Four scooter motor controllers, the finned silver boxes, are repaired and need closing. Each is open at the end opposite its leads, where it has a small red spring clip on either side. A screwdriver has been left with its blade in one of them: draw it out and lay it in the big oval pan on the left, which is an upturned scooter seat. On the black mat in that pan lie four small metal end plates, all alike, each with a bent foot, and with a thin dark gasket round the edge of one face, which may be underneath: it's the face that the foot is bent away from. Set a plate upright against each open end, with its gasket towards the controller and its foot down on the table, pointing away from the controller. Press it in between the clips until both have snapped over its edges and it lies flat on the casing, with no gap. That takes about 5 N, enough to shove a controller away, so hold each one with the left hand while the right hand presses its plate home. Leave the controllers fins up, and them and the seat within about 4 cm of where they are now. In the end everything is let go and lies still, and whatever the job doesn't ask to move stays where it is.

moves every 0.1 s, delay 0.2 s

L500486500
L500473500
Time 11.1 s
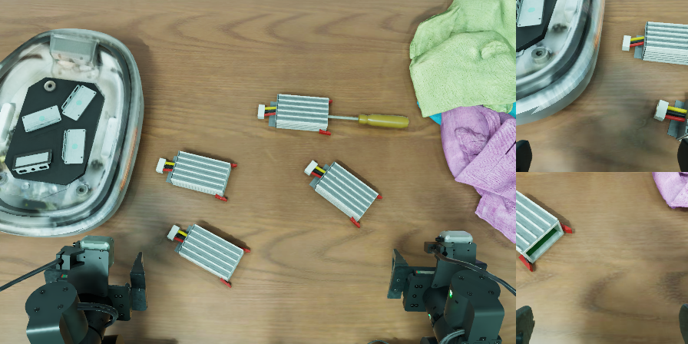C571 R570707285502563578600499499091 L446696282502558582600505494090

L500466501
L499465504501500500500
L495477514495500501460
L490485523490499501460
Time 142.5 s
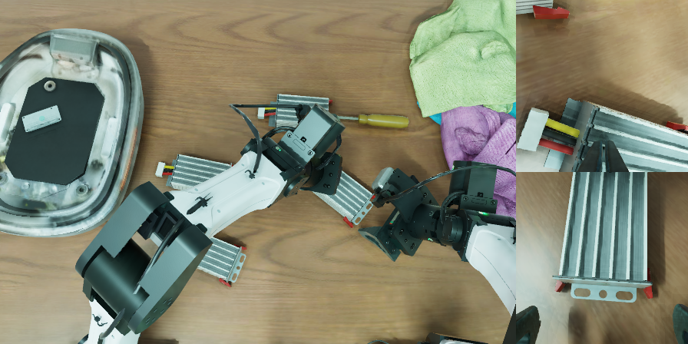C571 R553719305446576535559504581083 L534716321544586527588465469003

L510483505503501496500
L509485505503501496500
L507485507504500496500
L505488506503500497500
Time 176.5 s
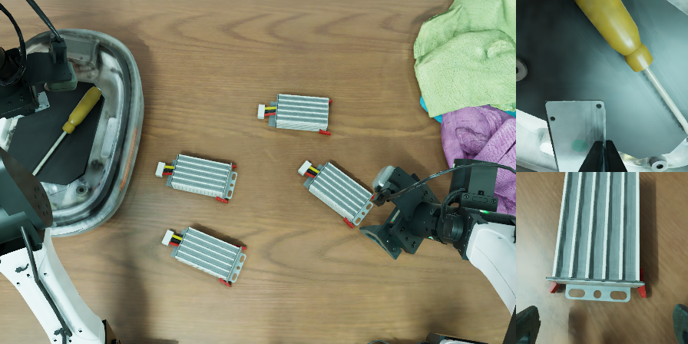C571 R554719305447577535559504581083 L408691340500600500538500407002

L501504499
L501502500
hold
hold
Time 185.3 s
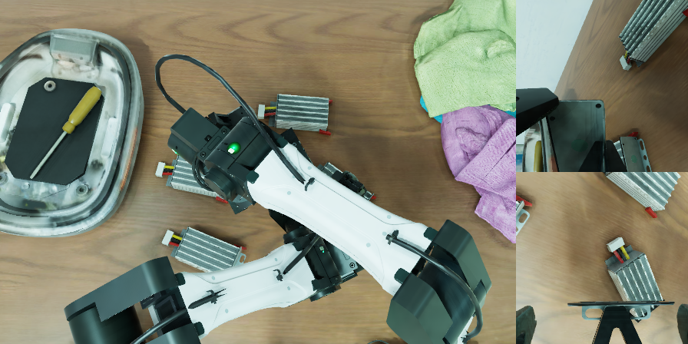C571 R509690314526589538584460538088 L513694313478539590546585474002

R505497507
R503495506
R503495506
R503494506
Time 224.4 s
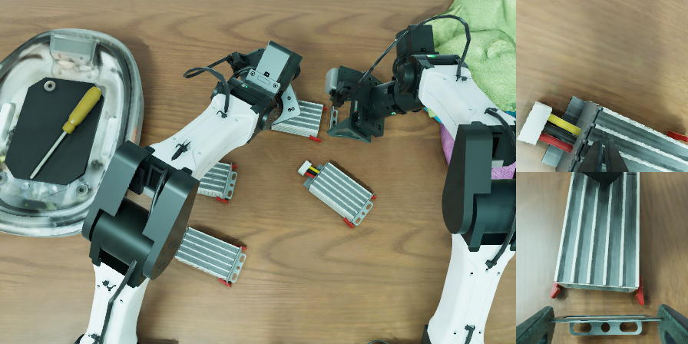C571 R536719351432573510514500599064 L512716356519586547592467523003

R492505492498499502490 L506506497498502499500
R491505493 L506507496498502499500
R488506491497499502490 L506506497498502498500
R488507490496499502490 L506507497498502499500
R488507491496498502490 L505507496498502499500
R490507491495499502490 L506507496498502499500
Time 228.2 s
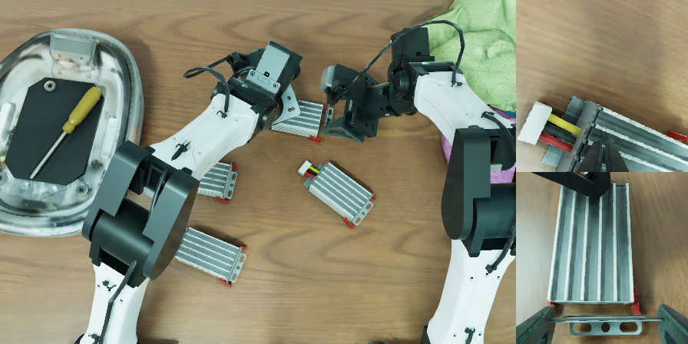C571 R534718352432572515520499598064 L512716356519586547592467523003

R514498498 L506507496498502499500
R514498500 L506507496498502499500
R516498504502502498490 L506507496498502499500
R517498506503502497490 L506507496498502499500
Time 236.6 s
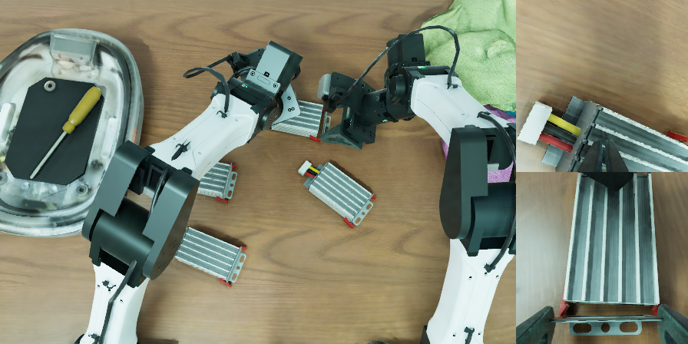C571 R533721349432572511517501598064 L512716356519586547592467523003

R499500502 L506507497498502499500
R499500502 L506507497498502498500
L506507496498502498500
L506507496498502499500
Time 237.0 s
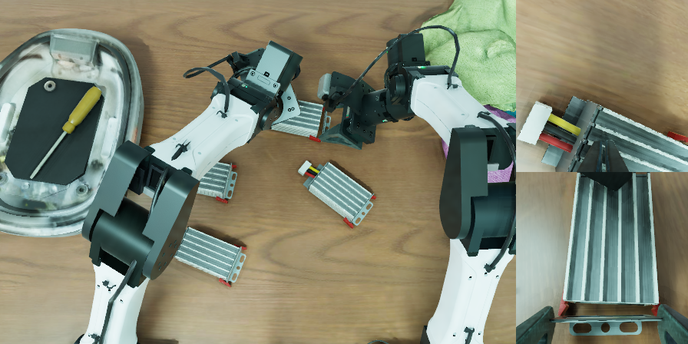C571 R533721349432572511518502598064 L512716356519586547592467523003

L506507496498502499500
L506507496498502498500
L506507496498502498500
L506507496498502498500
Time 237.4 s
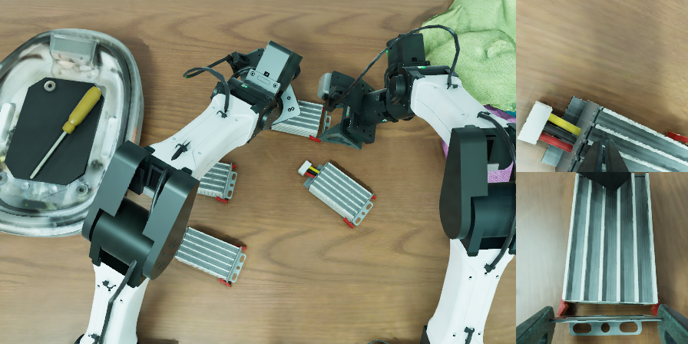C571 R533721349432572511519502598064 L512716356519586547592467523003

L506507496498502499500
R500499502 L506507496498502499500
R500499502501501501490 L506507496498502498500
R500499503 L506507496498502498500
L506507496498502498500
R502500500500501500490 L506507496498502499500
R502500500 L506507496498502499500
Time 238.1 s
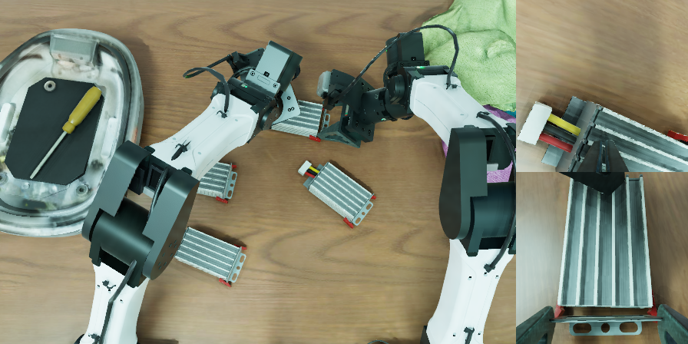C571 R532720350431572513520502598064 L512716356519586547592467523003

R502500499 L506507496498502498500
R502499499 L506507496498502498500
R502499499 L506507496498502498500
R502499499 L506507496498502498500
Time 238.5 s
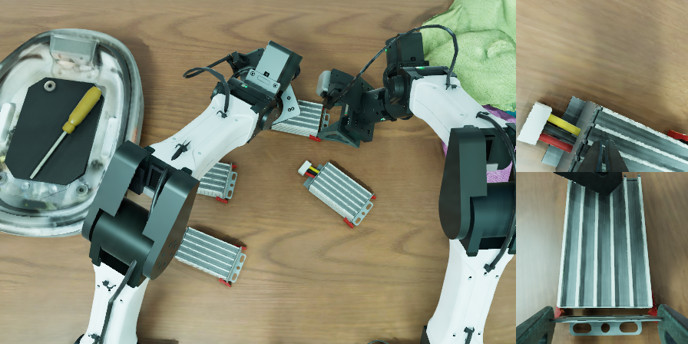C571 R532721350431572513521502598064 L512716356519586547592467523003

R502499499 L506507496498502498500
R502499499 L506507496498502499500
R502499499 L506507496498502498500
R502499499 L506507496498502498500
R502499499 L506507496498502498500
R502499499 L506507496498502498500
R502499500 L506507496498502499500
R502499500 L506507496498502499500
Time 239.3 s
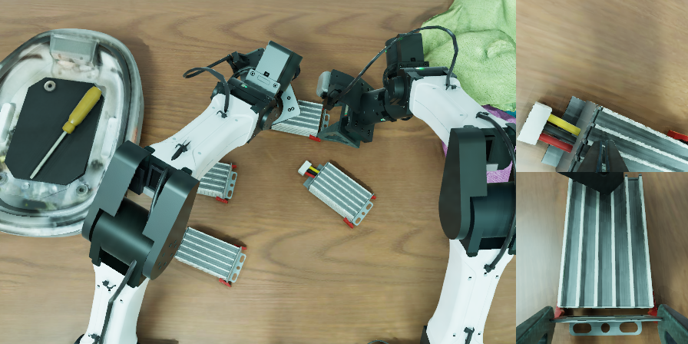C571 R532721350431572513520501598064 L512716356519586547592467523003

R502499500 L506507496498502498500
L505508495498502499500
L505509493498502500500
R501499500 L505509493498502500500
R500499501 L504509493498502500500
R497499501500500502490 L503509493497502500500
R495499501500500503490 L504509493497502500500
R494500501500500504490 L504509493497502499500
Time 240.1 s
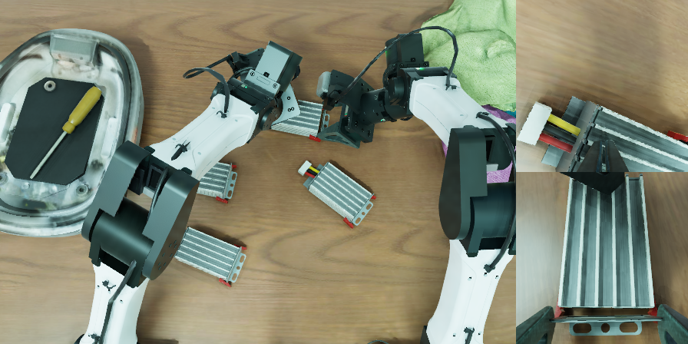C571 R532721350431572513520501598064 L512716356519586547592467523003

R492500501500500504490 L504509493497502500500
R492500501499500504490 L504509493497502500500
R493500501499500503490 L504509494498502500500
R493500501499500503490 L504509494497502500500
R493500501499500503490 L504509493497502500500
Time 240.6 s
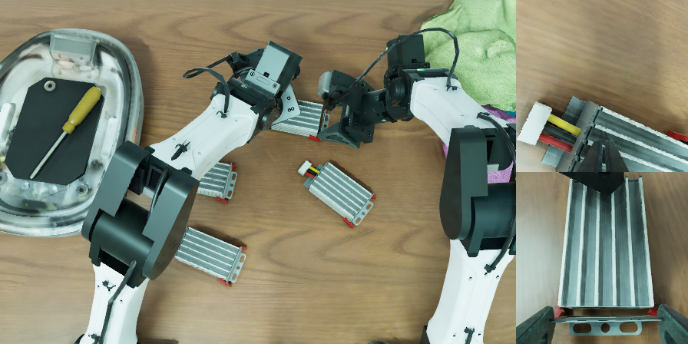C571 R532721350430571513520501598064 L512716356519586547592467523003

R493500501499500503490 L504509493497502500500
R493500501499500503490 L504509494497502499500
R493500501499499503490 L504509494497502499500
R493500501 L504509493497502500500
R493500501 L504509493498502500500
R494500501 L504509493498502500500
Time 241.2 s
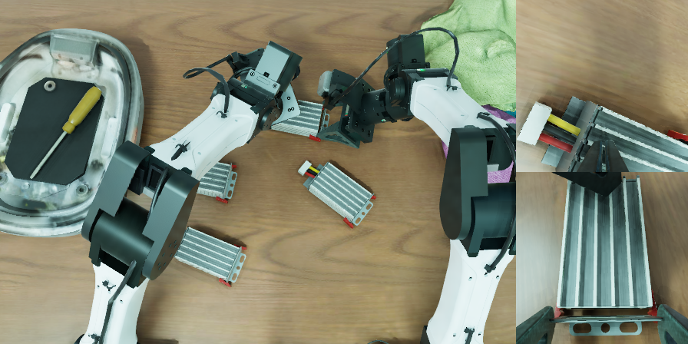C571 R532721350430570514521502598064 L512716356519586547592467523003

R494500501 L504509493497502500500
R495500501 L504509493497502500500
R495500501 L504509494497502500500
R498500501 L504509494497502500500
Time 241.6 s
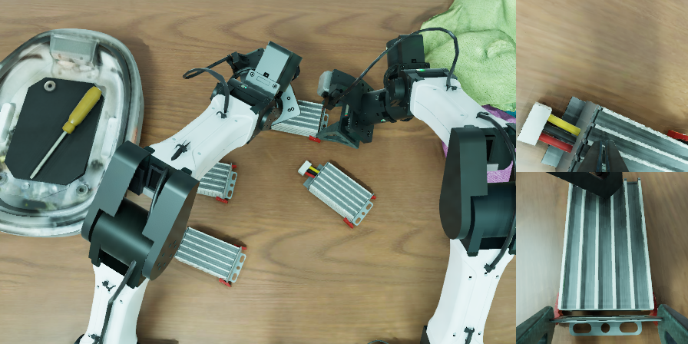C571 R531720350429569513521503598064 L512716356519586547591467523003

R498500501 L504509494497502500500
L504509494497502500500
L504509494497502500500
L505509493497502499500
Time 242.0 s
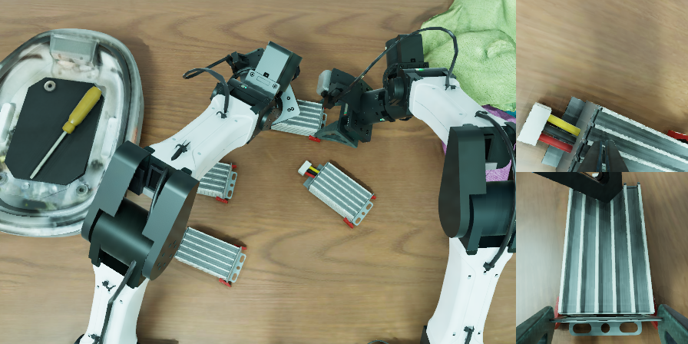C571 R531720350428568513520503598064 L512716356519586547592467523003

L505509493497502499500
R497501499501499499507 L505509493497503500500
R496501499501498500500 L505509492497503500500
R494502499 L505509492497503500500
R492502499502497501500 L505509492497503500500
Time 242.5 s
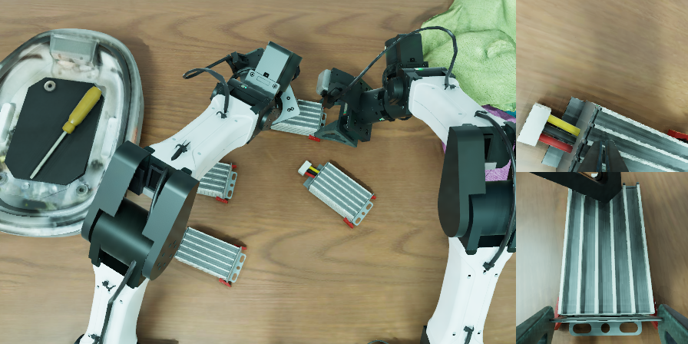C571 R531720350428569513520503598064 L512716356519586547592467523003

R493502498502498501500 L505509492497502499500
R493503498501500501500 L505509493497503499500
R494503497500502501500 L505509492497503499500
R496504495499504501500 L506509492497503499500
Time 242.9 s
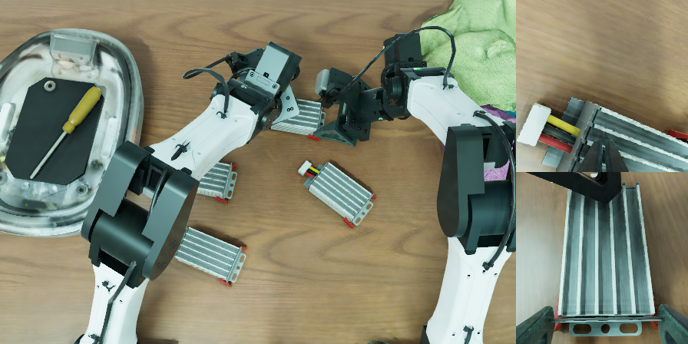C571 R530720351428569513519501598064 L511716356518586548592468524003

R499504494498505501500 L508509491497504498500
R500504493497505500500 L509510490496504498500
R502503493497505499500 L510510490496504498500
R502503493497504498500 L510509490496504498500
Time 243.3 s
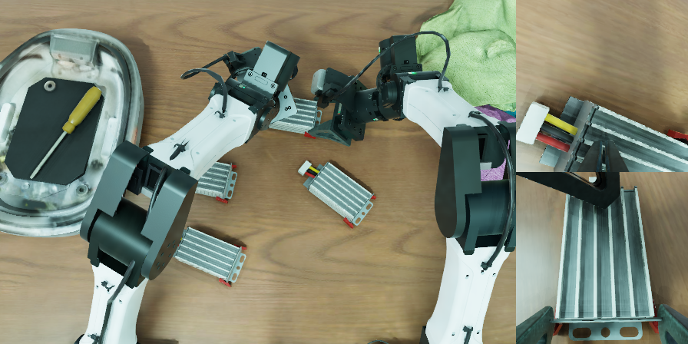C571 R528721352427566516520500598064 L510716357516586549592469525003

R503503493497504498520 L511509490496504498500
R503503493497504497520 L511509490496504498500
R505503493497503497512 L511509490496505497500
R513500498499504497500 L511509490496504497500
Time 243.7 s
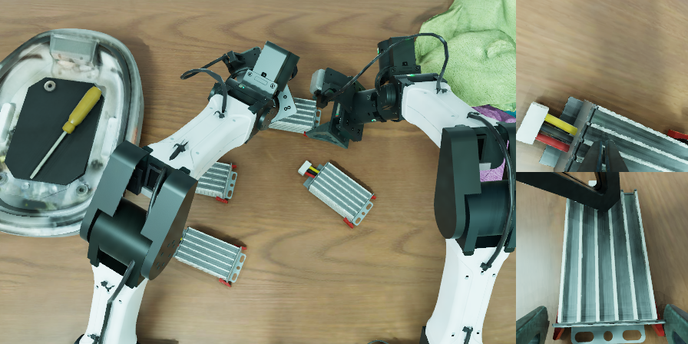C571 R526721351426565515521501598077 L510716357516586549592469525003

R514499500500504497500 L511509490496504497500
R513500501500504497500 L511510490496504498500
R509500502500502498500 L511509490496504498500
R505500502 L511509490496504498500
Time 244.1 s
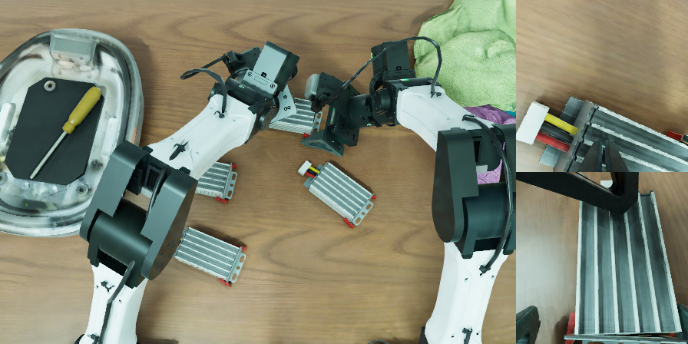C571 R526722349427567515522502598083 L510716357516586549592469525003

R508497501500499496500 L510505495498504497500
R514494501500499493500 L510500499501503497500
R512494504502499493500 L510501499501503497500
R511492508504497493500 L509500499501503497500
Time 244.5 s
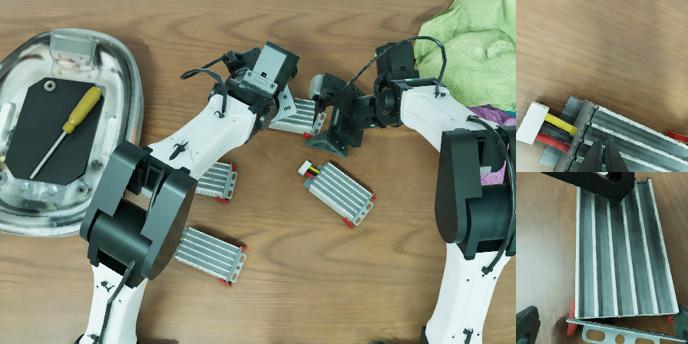C571 R528722348429569514524504597083 L510716357516586549592469525003

R510490510505497493500 L509498500501503497500
R510488511506496493500 L509496501501503497500
R509488512506496494500 L509495501501503497500
R508488513507497495500 L509495501501503497500
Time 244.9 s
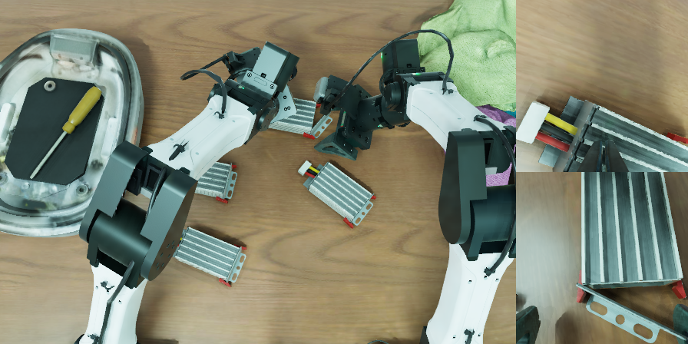C571 R532722346434574511523507597084 L510716357516585549592468525003

R506488514507498497500 L510492501501503497500
R504489513507498498500 L510489501501503497500
R502489513506498499500 L511485503502503497500
R502488513506498499500 L511485503502503497500
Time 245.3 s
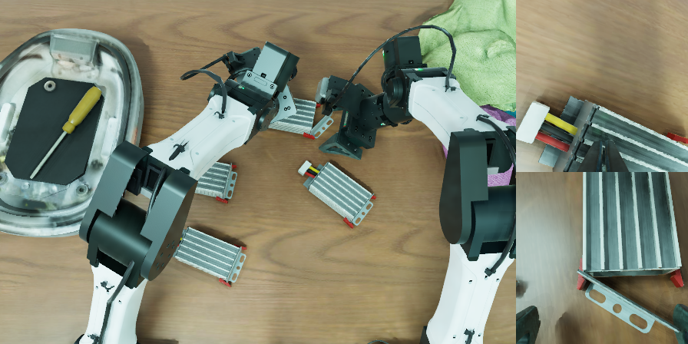C571 R534722346437577509522506597084 L510716357516585549592468525003

R501488513506499499500 L512485503502503497500
R501489513506499499500 L512485504503503497500
R501491510505499500500 L511485504503503496500
R501494506503499500500 L511485505503503496500
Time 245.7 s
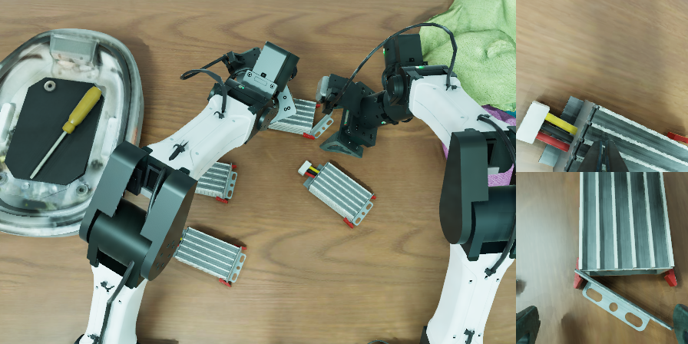C571 R534721347438578510521504598084 L510716357516586549592469525003

R501497503 L511485504503503496500
R500499502 L511485504503503497500
L510486505503502497500
L509486505503502497500
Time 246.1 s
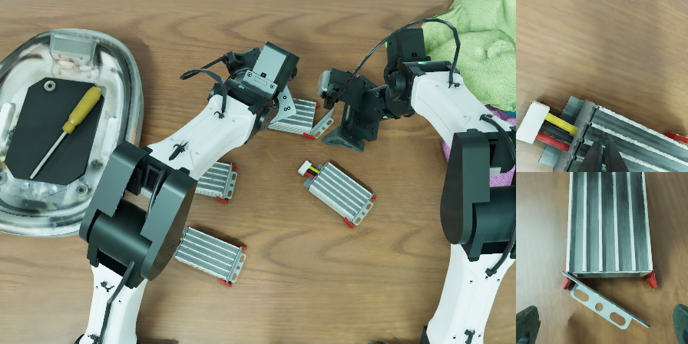C571 R535719349438577513520501598084 L510716357516586549592469525003

L508487505503501497500
L506487505503501498500
L504488506504500499500
L502490505504500499500
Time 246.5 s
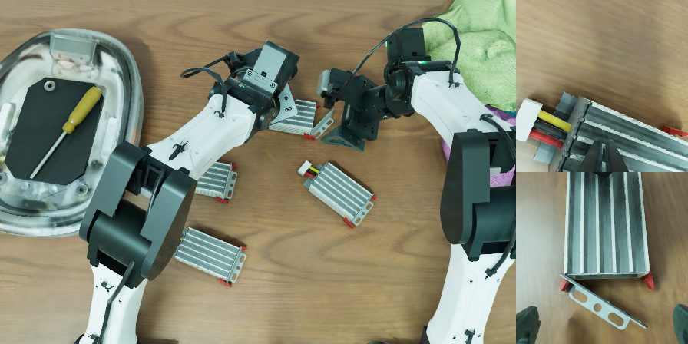C571 R535719349438577513520500598084 L511716356519586547592468523003

L501492504
L500493504
L500493503
L500494503
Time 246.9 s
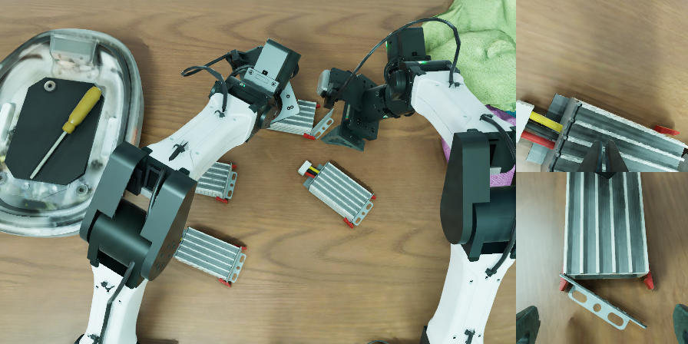C571 R535719349438577513520500598084 L512715356520586547592467522003

L499494502
L499495501
L499495501
L499495501
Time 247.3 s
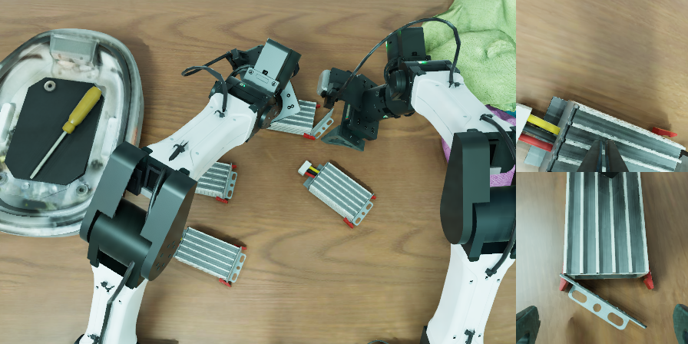C571 R535719349438577513520500598084 L512715357520585548591466522003

L499496500
L500496500
L500496500
L500498500
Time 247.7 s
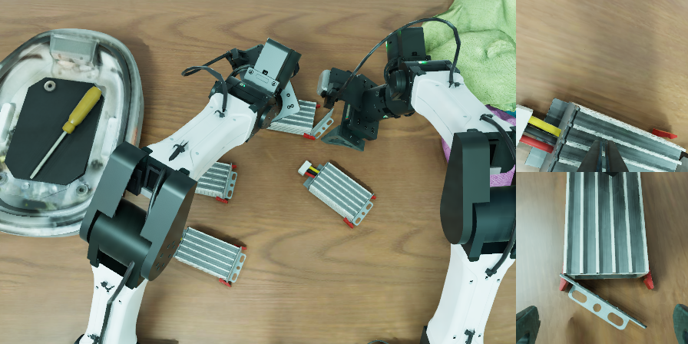C571 R535719349438577513520500598084 L512714357520585549591466522003

hold
hold
hold
R505501498 L496505498498499501500
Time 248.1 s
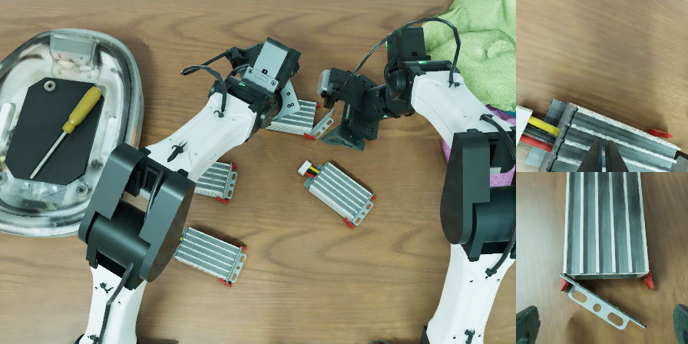C571 R535719349438577513520500598084 L512713357520585549591466522003

R510502497500498500500 L493510496497499502500
R517503496500497501495 L494515493495499502500
R521503497500496501495 L495521489493500502500
R514505499501495501494 L495522489493500501500
R505510500501494501494 L496522488493501501500
R498517498500493501494 L496522489493501501500
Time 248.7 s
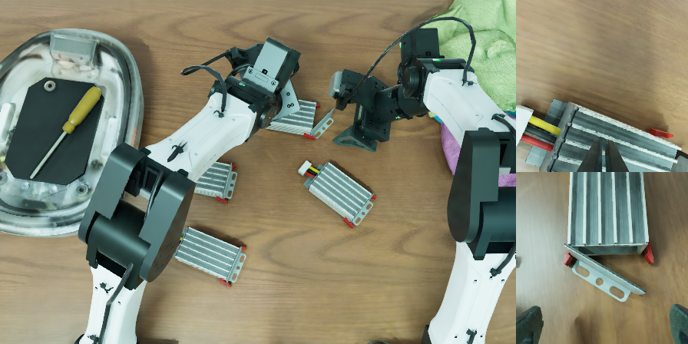C571 R540718348438578511519501598079 L512713357520585549591466522003

R496521496498493501494 L497519490494501501500
R496521496498494501494 L497519491494500501500
R496519497498494501494 L497519491494500501500
R496515497498496502494 L497518491494500501500
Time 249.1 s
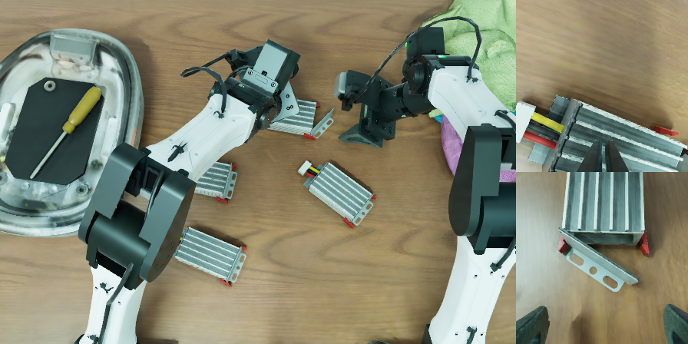C571 R542720349438577510515499599070 L512714356519585548592466522003

R496512497498497502494 L497519491494500501500
R494510497498498501494 L497517492495500501500
R492510498498498501494 L498515494496500501500
R488511498498499501494 L498512496496500501500
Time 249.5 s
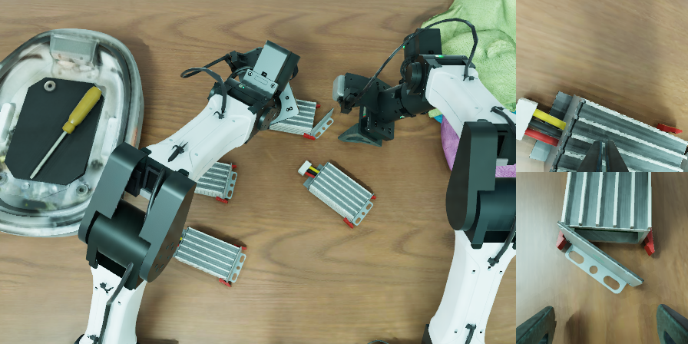C571 R542722349437577508511499599062 L512715355519586547592467523003

R484511497497499501494 L498512497497500501500
R480512496497499501494 L498511497497500501500
R480512497496499501494 L498511497497500501500
R485512496496500501494 L498511497
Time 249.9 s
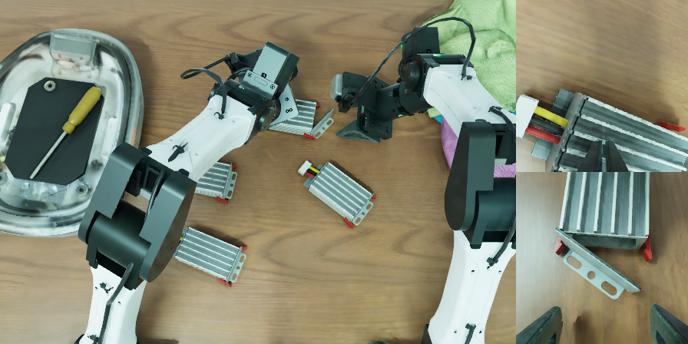C571 R540722350437577508511498599053 L512716355520586547592467523003

R487512496496500501494 L499510498
R487512497496500501494 L499510498
R486512497496500501494 L499510498
R486512498496500501494 L499510498
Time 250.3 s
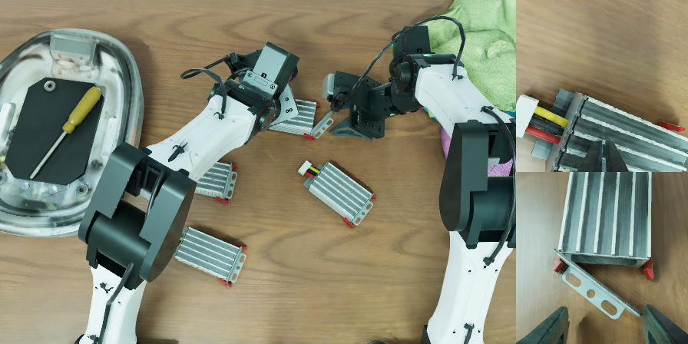C571 R537722350437577508510498599044 L512716355520586547592467523003

R487511498497500500494 L499510498
R488512497497500500494 L498510498
R489512496497499500494 L498510498
R491512496496500500494 L499510498
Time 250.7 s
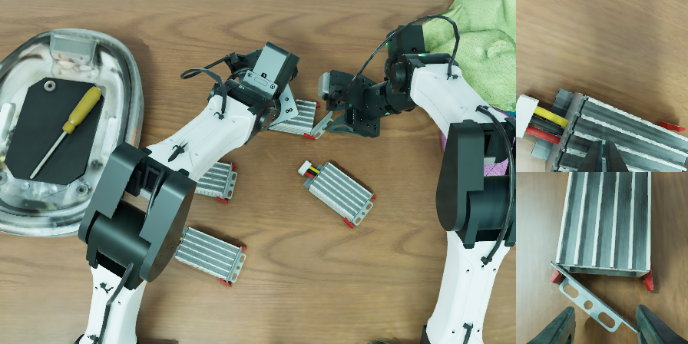C571 R535722351436577508510498599036 L512716355520586547592467523003

R493512496496500500494 L499510498
R493512496496500500495 L499510498
R493513495496499500500 L499510498
R494513495496499500500 L499510498
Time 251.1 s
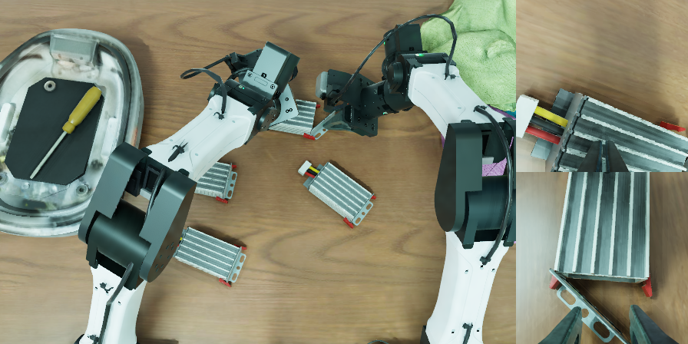C571 R534721351436577508511498599028 L512716355520586547592467523003

R494513495496499500500 L498510498
R494512495497499500500 L498510498
R494512495 L499510498
R494512495 L499510498
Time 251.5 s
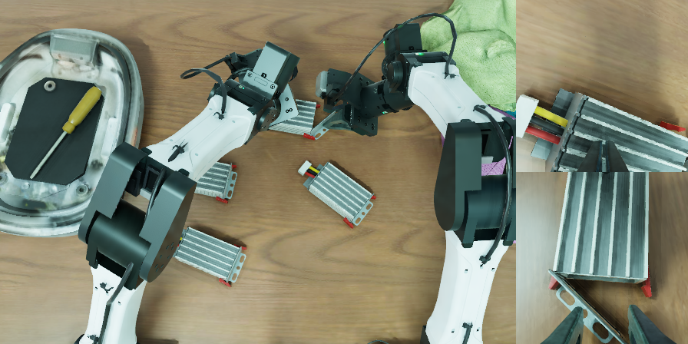C571 R534721351436577508511499599027 L512716355520586547592467523003

R495512495 L499510498
R495512495 L499510498
R495512495 L499510498
R495511495 L498510498
R494512495 L498510498
R495511495 L499510498
R495512495 L499510498
R495506496 L499510498
R496500496 L499510498
R498492498499500500500 L499510498
R499483501 L499510498
R500481500 L498510498
R501479501503500501500 L498510498
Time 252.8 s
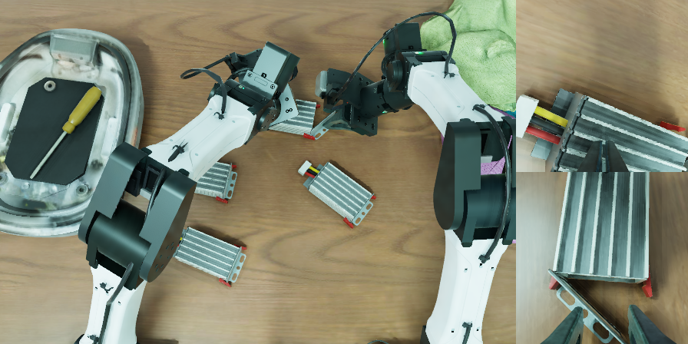C571 R534721351436577506511500599027 L512716355520586547592467523003

R507483496503503501500 L499510498
R512483490502505501500 L499510498
R517484482501507500500 L499510498
R521484480501508500500 L499510498
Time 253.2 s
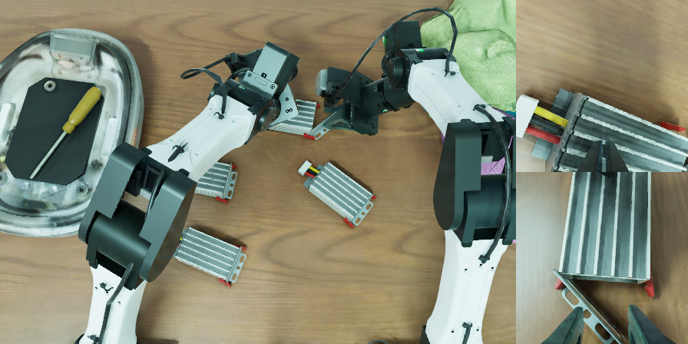C571 R534720350437577505511502599026 L512716355520586547592467523003

R520485484501507500500 L499510498
R518487489501506500500 L499510498
R513494494502504500500 L499510498
R510499495502503500500 L498510498
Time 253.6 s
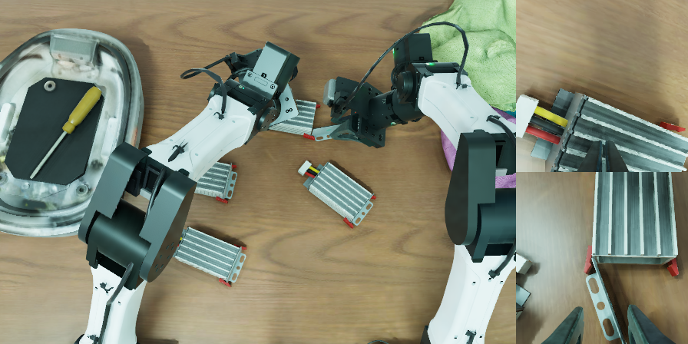C571 R537719344437577508516503599026 L512716355520586547592467523003

R509502496502503500500 L498510498
R509503496 L499510498
R509504496 L499510497
R509504496 L499510498
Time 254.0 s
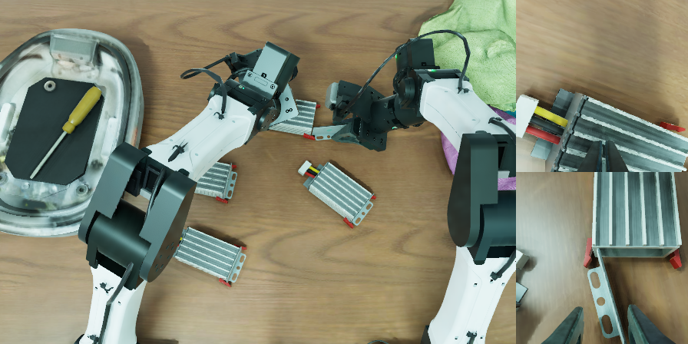C571 R538721344437577509517502599026 L512716355520586547592467523003

R509506495 L498510498
R509508494 L499510498
R509510494 L499510498
R509509494498502500500 L499510498
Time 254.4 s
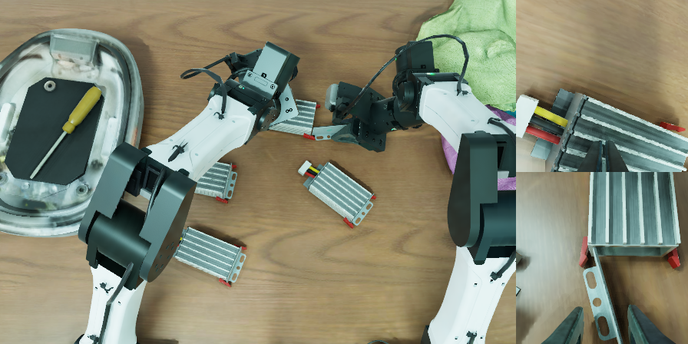C571 R538722345437577511517499599026 L512716355520586547592467523003

R509508493497502500500 L499510498
R509507493497502500500 L499510498
R508506493497502500500 L498510498
R508505493498502500500 L498510498
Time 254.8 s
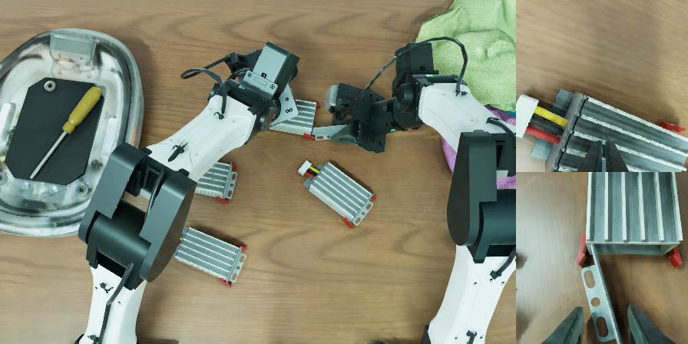C571 R538723345437577512517499599026 L512716355520586547592467523003

R508505493498502500500 L499510498
R507503495 L499510498
R504500498 L499510498
L499509498
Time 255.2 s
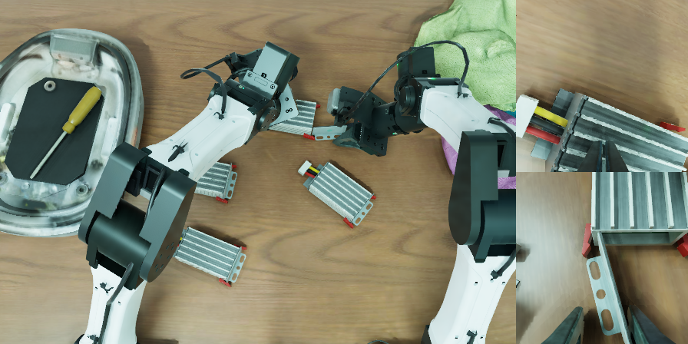C571 R539725343437577511518501598026 L512716355520586547592467523003

L499510498
L499510498
L498510498
L498510498
